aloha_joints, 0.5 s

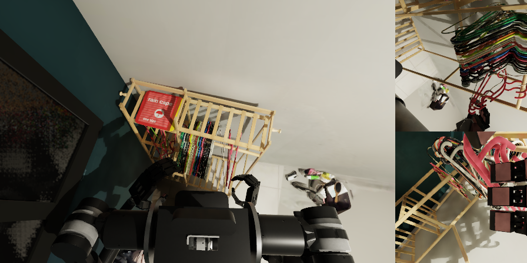R joints 77 -94 -96 -40 8 -96 47, 231 -194 118, 33 67 67, 94 -20 -26, 42, tips -24 92 160, -32 138 166, -36 155 138, -34 174 112. L joints 127 92 -72 -104 42 -51 -47, 182 197 264, -20 -97 11, -97 22 13, 117, tips -31 -93 163, 55 -218 211, 50 -244 186, 48 -261 153. Camera 74 8 1368, 37 2 -93, 3 -100 -1
[2.217, 1.612, -1.250, -1.814, 0.732, -0.893, -0.818, 0.96, -0.031, -0.093, 0.163, 0.055, -0.218, 0.211, 0.050, -0.244, 0.186, 0.048, -0.261, 0.153, 1.342, -1.635, -1.679, -0.690, 0.137, -1.675, 0.827, 0.36, -0.024, 0.092, 0.160, -0.032, 0.138, 0.166, -0.036, 0.155, 0.138, -0.034, 0.174, 0.112]

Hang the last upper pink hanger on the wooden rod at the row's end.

[2.217, 1.612, -1.250, -1.814, 0.732, -0.893, -0.818, 0.96, -0.031, -0.093, 0.163, 0.055, -0.218, 0.211, 0.050, -0.244, 0.186, 0.048, -0.261, 0.153, 1.334, -1.630, -1.679, -0.693, 0.139, -1.681, 0.831, 0.52, -0.026, 0.091, 0.161, -0.022, 0.155, 0.181, -0.025, 0.177, 0.156, -0.023, 0.196, 0.128]
